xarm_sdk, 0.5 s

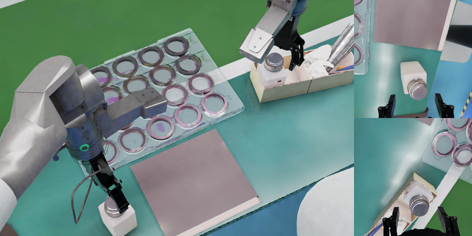R 537 -283 126, -1 1 -100, 89 45 -1, 70. L 402 140 127, -20 -7 -98, -95 -22 21, 70. Camera 12 196 996, 47 -23 -85, -43 -90 0
right.set_servo_cartesian([536.8, -283.4, 126.2, -179.7, -0.6, 116.6])
right.set_gripper_position(845)
left.set_servo_cartesian([401.9, 139.9, 127.5, 168.0, -1.5, -76.5])
left.set_gripper_position(850)

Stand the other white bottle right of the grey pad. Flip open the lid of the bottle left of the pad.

right.set_servo_cartesian([541.4, -287.6, 127.2, -179.8, 0.3, 117.7])
right.set_gripper_position(850)
left.set_servo_cartesian([402.3, 138.1, 126.4, 168.2, -0.1, -77.5])
